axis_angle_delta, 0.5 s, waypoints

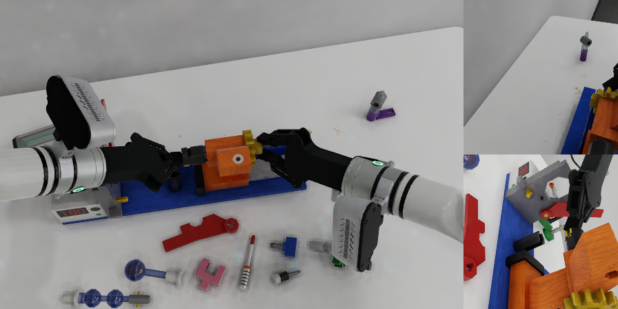R 457 -50 107, 62 69 -36, 51 -1 86, 21. L 458 85 106, 28 -72 -64, -92 -39 3, 0. Camera 110 55 785, 45 -7 -89, -15 -99 0

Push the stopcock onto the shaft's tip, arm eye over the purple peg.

right position: 0.0 0.0 0.0; rotation: 0.63 0.65 -0.43 0.1; gripper: 3.3
left position: 0.1 0.6 0.0; rotation: 0.38 0.89 0.24 2.3
